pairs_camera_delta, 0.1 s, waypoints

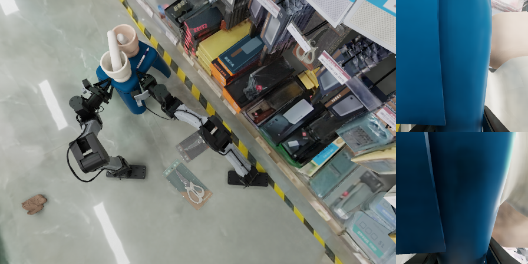R -274 -263 1154, -70 -68 21, -3 -27 -96, 35. L -411 -232 1149, 54 -81 22, -4 -29 -96, 35. Camera 1271, -3 -26 -97

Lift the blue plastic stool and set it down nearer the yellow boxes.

R: position x=+10 y=-2 z=-5 rotation rx=-0.4 ry=-3.3 rz=-10.1 grip=-35 | L: position x=+7 y=+1 z=-4 rotation rx=+0.2 ry=-3.7 rz=-10.5 grip=-35
